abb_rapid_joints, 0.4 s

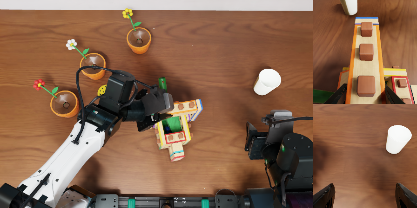R joints 5 25 37 -47 2 2, 207 -245 224, 81 1 -58, 2 -100 0, 61. L joints -26 77 48 -18 42 36, 262 2 187, 19 -81 -55, -98 -21 -2, 31. Camera 24 31 901, 34 0 -94, 0 -100 0
T_ROB_R: MoveAbsJ [5.0,25.3,37.1,-47.4,2.0,1.5], vmax, fine, tool0;
T_ROB_R: g_MoveTo 60.6;
T_ROB_L: MoveAbsJ [-26.0,77.5,47.8,-17.5,41.7,35.9], vmax, fine, tool0;
T_ROB_L: g_MoveTo 31.3;

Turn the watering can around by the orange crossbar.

T_ROB_R: g_MoveTo 61.5;
T_ROB_L: MoveAbsJ [-38.8,65.7,39.6,-6.3,13.0,6.7], vmax, fine, tool0;
T_ROB_L: g_MoveTo 0.0;
